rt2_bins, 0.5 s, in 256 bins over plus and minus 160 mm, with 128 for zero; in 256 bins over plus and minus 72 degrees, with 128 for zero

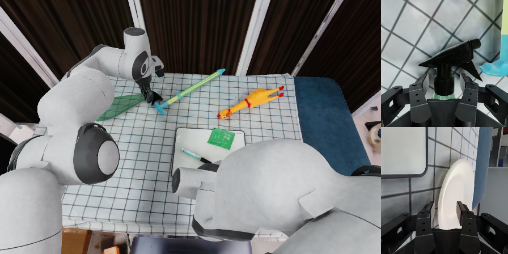R 350 -229 33, 5 -83 -56, 3 -56 83, 35. L 773 236 21, -6 6 -100, -82 -58 2, 50. Camera 183 -8 792, 49 3 -87, 6 -100 0

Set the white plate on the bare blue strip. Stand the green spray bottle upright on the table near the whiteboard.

0 128 128 127 128 128 128 149 129 128 128 128 128 128 105
